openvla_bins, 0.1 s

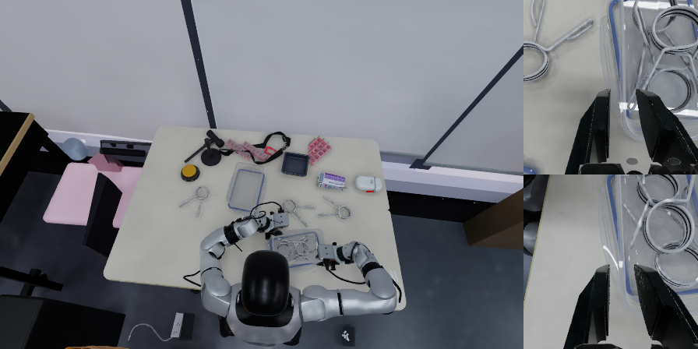R 209 317 1083, -63 41 66, -3 -86 51, 21. L 74 216 1138, 61 37 70, 4 87 -50, 22. Camera 1175, 1 -49 -87

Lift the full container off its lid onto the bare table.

128 128 129 128 128 128 59 128 129 128 128 128 128 60
